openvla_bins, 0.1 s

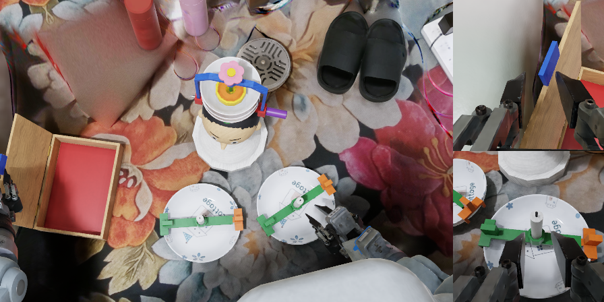R 186 131 1298, -48 -35 80, 73 -67 14, 27. L -462 47 1220, -27 -59 76, 96 -22 17, 29. Camera 1436, 0 -21 -98

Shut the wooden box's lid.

128 128 128 128 128 128 70 136 129 127 126 124 135 76
